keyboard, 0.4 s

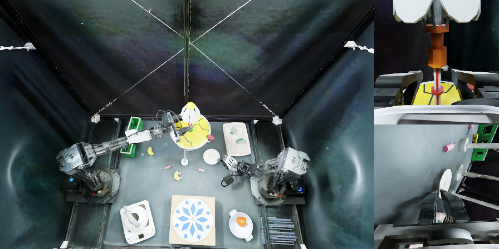R 203 1228 352, -67 64 39, -55 -77 31, 4. L 23 934 461, 93 7 37, 37 0 -93, 42. Camera 1250, 1 90 43, 100 -1 0

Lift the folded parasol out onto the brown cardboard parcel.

R> a3 r2 w2 j1 x4 L> w1
